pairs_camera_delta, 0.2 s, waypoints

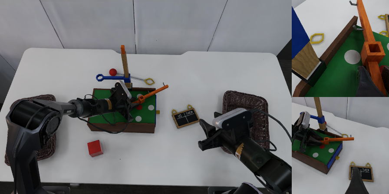R 191 68 610, -36 -42 83, 91 -36 21, 45. L -49 23 881, 70 -8 70, 50 76 -41, 24. Camera 884, 1 -48 -88

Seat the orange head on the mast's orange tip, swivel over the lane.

R: grip=+1 | L: position x=+3 y=-2 z=-1 rotation rx=+0.6 ry=-0.3 rz=+0.2 grip=-24
